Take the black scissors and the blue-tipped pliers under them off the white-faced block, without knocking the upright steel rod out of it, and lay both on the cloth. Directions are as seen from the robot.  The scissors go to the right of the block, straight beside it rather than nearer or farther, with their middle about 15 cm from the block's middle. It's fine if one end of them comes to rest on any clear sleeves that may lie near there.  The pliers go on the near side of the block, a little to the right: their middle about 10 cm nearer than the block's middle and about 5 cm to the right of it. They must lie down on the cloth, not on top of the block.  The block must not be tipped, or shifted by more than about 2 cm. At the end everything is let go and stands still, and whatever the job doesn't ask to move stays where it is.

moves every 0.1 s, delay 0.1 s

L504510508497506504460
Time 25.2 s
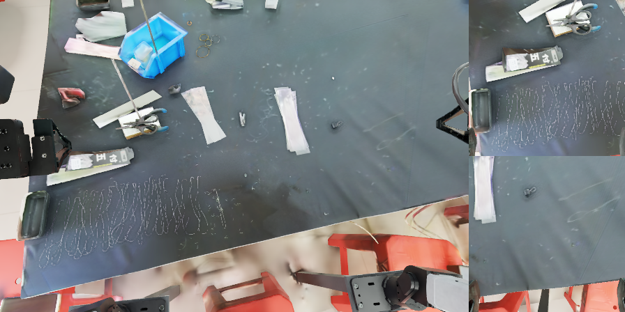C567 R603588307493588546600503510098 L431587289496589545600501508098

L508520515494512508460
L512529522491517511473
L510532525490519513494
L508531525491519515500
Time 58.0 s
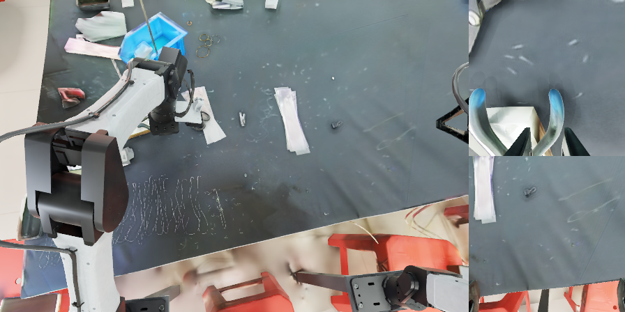C567 R603588307493588546600503510098 L458654337476596515518520404023

L497524497495500501500
L498522497495500501500
L498520498496500501500
L498519498496500501500
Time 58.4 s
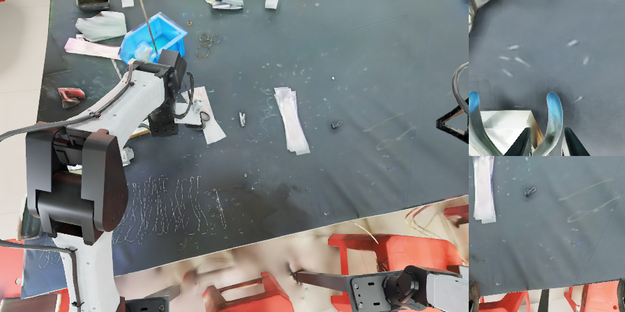C567 R603588307493588546600503510098 L458656336476596515519520404023

L498519498496500501500
L498517497495500501500
L499511498497500500500
L500502500
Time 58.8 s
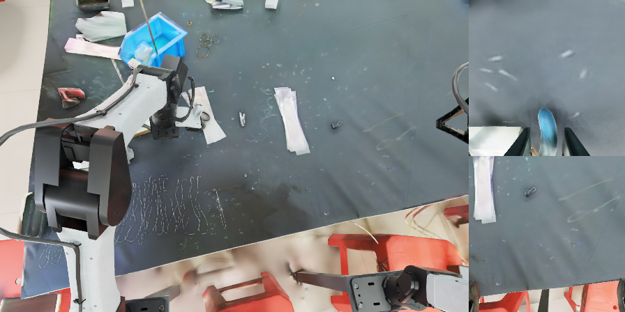C567 R603588307493588546600503510098 L457660336475596512519516403023

L500497501
L500497501
L500497501
L500497501
L501497501
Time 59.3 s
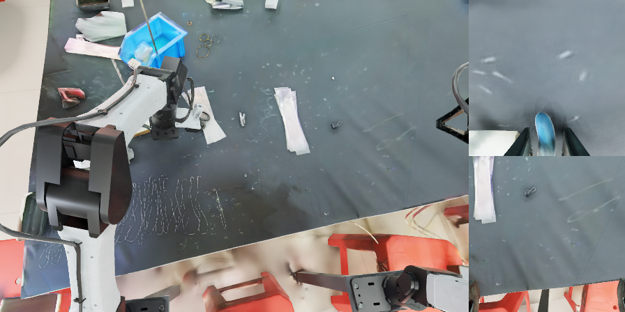C567 R603588307493588546600503510098 L457661336475596511519516403023

L501498501
L501498501
L501498500
L501498500
L501498500500500500492
L501498500500500500492
L501498500500500500487
L501499499500500500489
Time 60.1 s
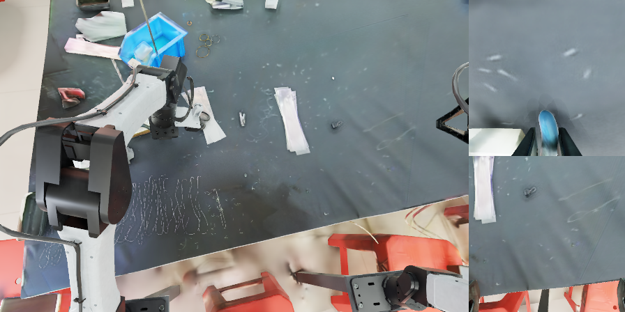C567 R603588307493588546600503510098 L457661336475596511519516403014

L501500500500500500491
L500500500500500500491
L500500500500500500495
L500500500500500500495
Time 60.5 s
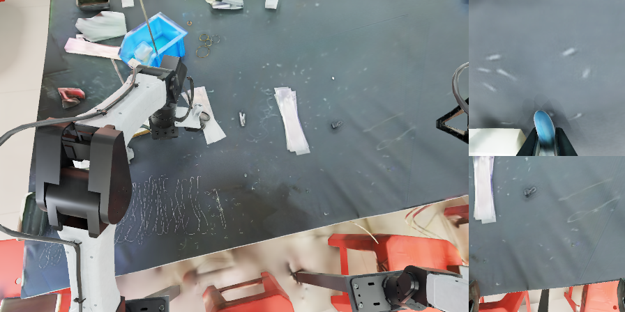C567 R603588307493588546600503510098 L457661336475596511519516403012

L500500500500500500495
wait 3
L501489499
L502479498
L508466494500499493490
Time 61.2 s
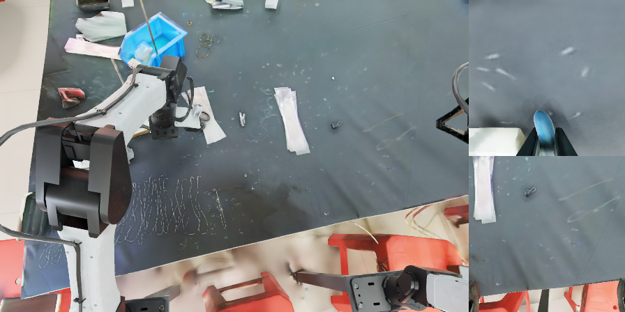C567 R603588307493588546600503510098 L457660336475596511519515403012

L514457490500498486490
L525465480500498479490
L534474475500498475490
L528486478500497480490
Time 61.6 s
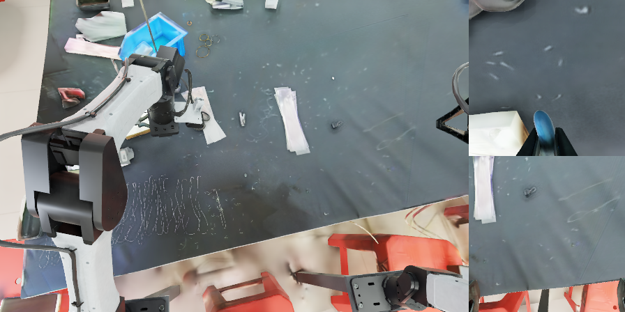C567 R603588307493588546600503510098 L461652332486599509520512403012

L526498476499497480490
L524504477500497481490
L522502475501497481490
L517495488503497485490
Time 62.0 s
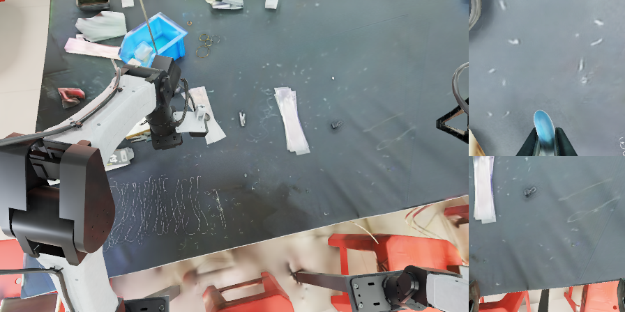C567 R603588307493588546600503510098 L467653322502600503523502403012

L513496499505497488490
L509501504506497491490
L506507500504497492490
L504506499503497493490
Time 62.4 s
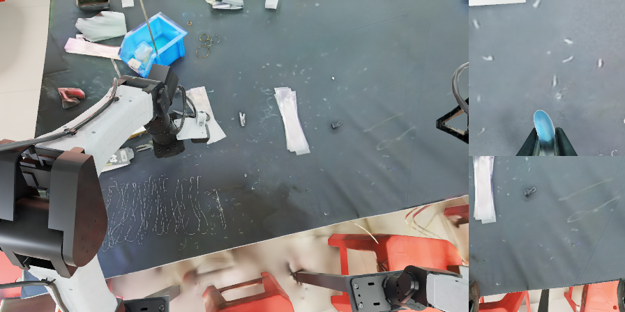C567 R603588307493588546600503510098 L470655319511599503524501403012

L504501503504498494490
L504500505505498495490
L504501504504498496490
L504503503503498496490
